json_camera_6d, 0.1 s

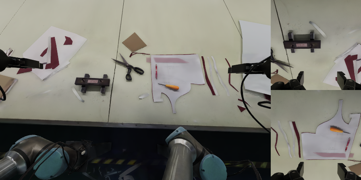R 406 -76 427, 4 -9 99, -100 -3 4, 70. L -423 -100 451, 0 -7 100, -100 -5 0, 70. Camera 782, 0 -40 -92
{"right": {"position": [0.406, -0.076, 0.427], "rotation": [-0.022, 0.995, 0.093, -0.999, -0.025, 0.038], "gripper": 0.070}, "left": {"position": [-0.423, -0.100, 0.451], "rotation": [-0.048, 0.996, 0.073, -0.999, -0.048, -0.001], "gripper": 0.070}}

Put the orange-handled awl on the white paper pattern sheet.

{"right": {"position": [0.406, -0.076, 0.427], "rotation": [-0.022, 0.995, 0.093, -0.999, -0.025, 0.038], "gripper": 0.070}, "left": {"position": [-0.426, -0.098, 0.450], "rotation": [-0.037, 0.996, 0.075, -0.999, -0.036, -0.005], "gripper": 0.070}}
